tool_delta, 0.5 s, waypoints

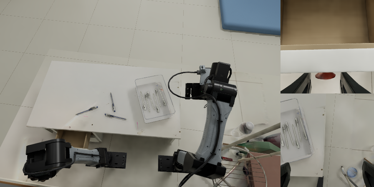R 269 681 366, 2 88 48, 100 -1 -3, 98. L -400 1050 147, 3 86 52, 100 2 -9, 41. Camera 1258, 1 89 46, 100 -1 0

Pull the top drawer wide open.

R500500500 L519501461500495497500
